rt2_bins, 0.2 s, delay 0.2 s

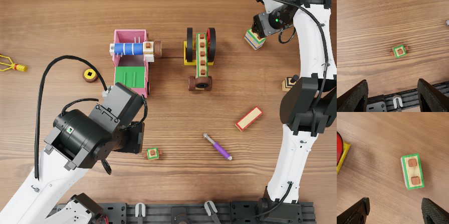R 548 -269 152, 38 18 -91, 40 -92 -2, 53. L 186 118 247, 25 -15 -96, -16 -98 11, 50. Camera 20 23 905, 32 0 -95, -2 -100 -1

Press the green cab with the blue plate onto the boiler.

0 132 122 118 128 124 131 106 128 128 128 128 128 128 116
